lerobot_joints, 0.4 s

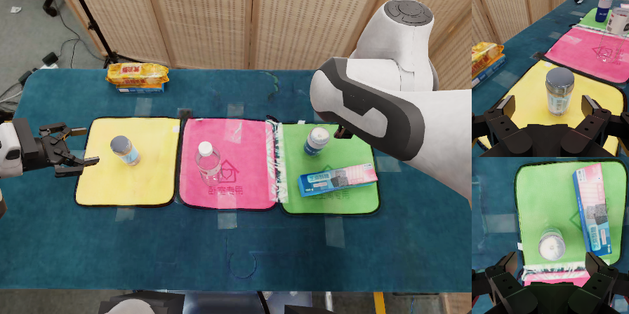R joints -7 5 11 -128 -1 133 48, 534 -215 191, 0 0 -100, -100 -2 0, 85. L joints 12 11 31 -141 -70 112 105, 429 407 136, 48 -67 -57, -82 -57 -2, 85. Camera 154 0 849, 36 4 -93, 9 -100 0
{"right_j1.pos": -7.4, "right_j2.pos": 5.2, "right_j3.pos": 11.2, "right_j4.pos": -128.2, "right_j5.pos": -1.1, "right_j6.pos": 133.4, "right_j7.pos": 48.2, "right_grip.pos": 100, "left_j1.pos": 12.1, "left_j2.pos": 11.5, "left_j3.pos": 30.5, "left_j4.pos": -140.6, "left_j5.pos": -69.9, "left_j6.pos": 112.3, "left_j7.pos": 105.3, "left_grip.pos": 100}

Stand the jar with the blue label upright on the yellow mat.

{"right_j1.pos": -7.4, "right_j2.pos": 5.2, "right_j3.pos": 11.2, "right_j4.pos": -128.2, "right_j5.pos": -1.1, "right_j6.pos": 133.4, "right_j7.pos": 48.2, "right_grip.pos": 100, "left_j1.pos": 11.9, "left_j2.pos": 5.0, "left_j3.pos": 30.8, "left_j4.pos": -144.4, "left_j5.pos": -66.3, "left_j6.pos": 113.5, "left_j7.pos": 101.1, "left_grip.pos": 99}
